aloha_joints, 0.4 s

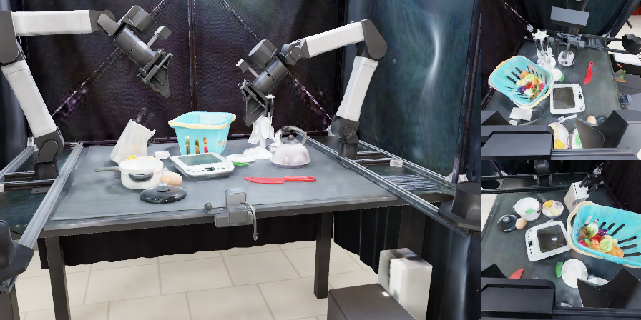R joints 7 73 57 -31 5 5, 26 -129 143, 12 68 -73, 98 -17 0, 74. L joints 0 73 76 -46 1 -1, 30 130 235, 6 -73 -68, -99 -10 2, 73. Camera -1252 230 373, 93 -24 -26, -25 -97 0
[0.005, 1.269, 1.321, -0.801, 0.015, -0.017, 0.99, 0.114, 1.282, 1.001, -0.535, 0.084, 0.096, 1.00]

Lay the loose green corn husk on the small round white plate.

[0.005, 1.269, 1.321, -0.801, 0.015, -0.017, 0.99, 0.152, 1.335, 0.888, -0.420, 0.131, 0.149, 1.00]
